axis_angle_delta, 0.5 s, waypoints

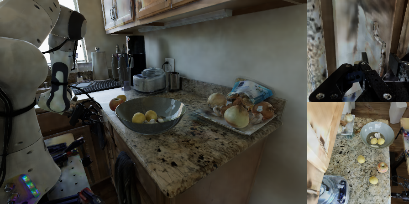R 310 475 -105, 82 -5 -58, -58 2 -82, 40. Camera 112 -474 348, 52 77 -36, 82 -57 -3

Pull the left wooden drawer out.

position: 0.5 0.9 -1.4; rotation: 0.50 -0.13 0.86 1.0; gripper: 0.0
